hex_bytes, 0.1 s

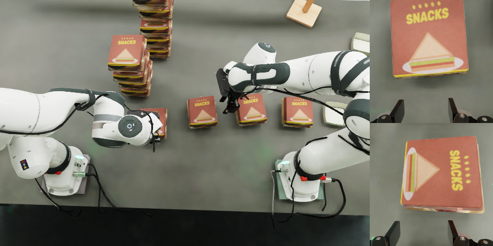R 174 1112 465, -33 91 -26, -13 23 96, 64. L -166 1108 304, 1 99 15, 100 0 -7, 60. Camera 1242, 0 94 33, 100 0 0

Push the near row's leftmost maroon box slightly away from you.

8008008008008008004827E68158127FA8037ED537
